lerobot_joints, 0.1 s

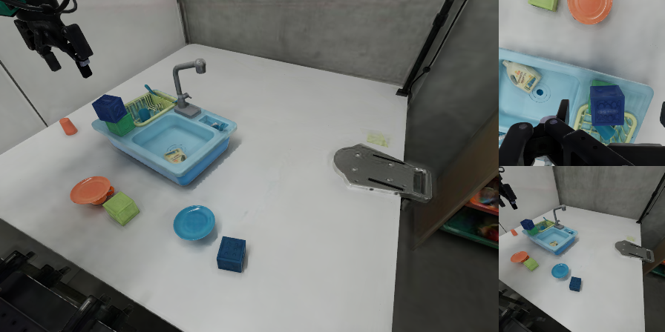R joints -2 15 24 -119 -9 132 24, 541 206 311, 0 -1 -100, -7 100 -1, 88. Camera 215 -373 572, 63 28 -72, 41 -91 0
{"j1.pos": -2.1, "j2.pos": 15.3, "j3.pos": 23.8, "j4.pos": -119.4, "j5.pos": -9.0, "j6.pos": 132.1, "j7.pos": 24.0, "grip.pos": 100}

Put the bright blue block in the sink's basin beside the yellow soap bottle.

{"j1.pos": -1.3, "j2.pos": 22.2, "j3.pos": 22.8, "j4.pos": -113.2, "j5.pos": -12.3, "j6.pos": 132.7, "j7.pos": 24.5, "grip.pos": 100}
